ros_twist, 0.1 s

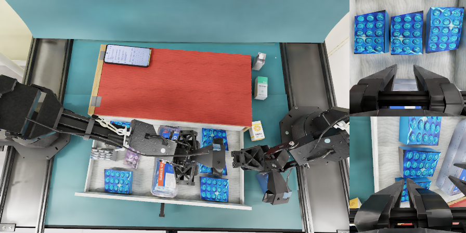R -101 -195 93, -3 44 -90, -7 89 44, 0. L -98 -61 92, -2 -39 -92, -100 6 -1, 28. Camera -163 5 806, 28 0 -96, 2 -100 1

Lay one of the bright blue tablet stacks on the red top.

right_twist: {linear: {x: 0.004, y: -0.005, z: -0.041}, angular: {x: 0.00, y: 0.00, z: 0.00}}
right_gripper: {position: 0.000}
left_twist: {linear: {x: 0.002, y: 0.001, z: -0.049}, angular: {x: 0.04, y: 0.03, z: 0.00}}
left_gripper: {position: 0.028}
